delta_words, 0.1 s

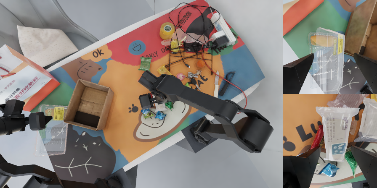R 88 717 131, 1 100 1, 97 -1 25, 65. L -407 632 39, 29 92 24, 95 -31 4, 86. Camera 751, 0 98 22, 100 0 0

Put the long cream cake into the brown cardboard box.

R down 9 tipaway 0 close 5 L right 0 tipaway 0
